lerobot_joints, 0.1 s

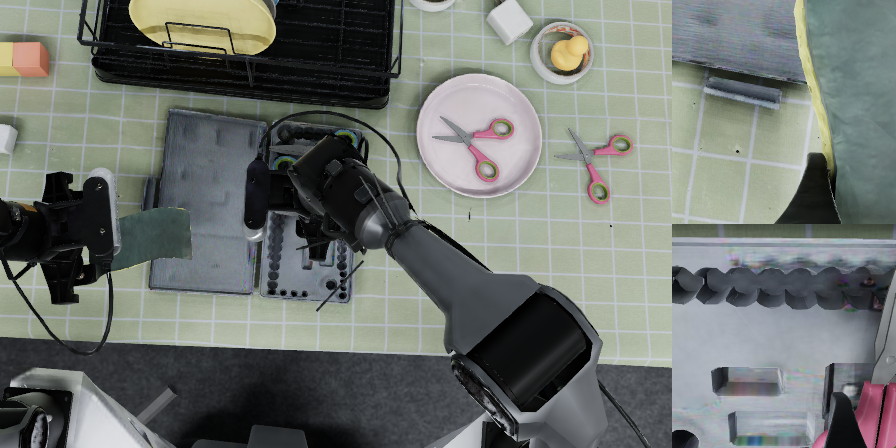R joints 46 121 -83 -3 55 -46, 292 -18 44, -2 -1 -100, 100 3 -2, 41. L joints 5 82 -35 -30 49 101, 217 236 97, 5 -34 -94, -98 -19 2, 53. Camera 144 17 864, 16 -7 -98, 8 -99 9
{"right_j1.pos": 45.7, "right_j2.pos": 121.5, "right_j3.pos": -83.2, "right_j4.pos": -2.5, "right_j5.pos": 54.7, "right_j6.pos": -45.9, "right_grip.pos": 41, "left_j1.pos": 4.7, "left_j2.pos": 81.7, "left_j3.pos": -35.1, "left_j4.pos": -30.1, "left_j5.pos": 48.9, "left_j6.pos": 101.1, "left_grip.pos": 53}

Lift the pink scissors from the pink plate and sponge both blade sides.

{"right_j1.pos": 42.2, "right_j2.pos": 117.3, "right_j3.pos": -83.4, "right_j4.pos": -2.0, "right_j5.pos": 58.9, "right_j6.pos": -34.1, "right_grip.pos": 47, "left_j1.pos": 4.7, "left_j2.pos": 81.7, "left_j3.pos": -35.1, "left_j4.pos": -30.1, "left_j5.pos": 48.9, "left_j6.pos": 101.1, "left_grip.pos": 13}
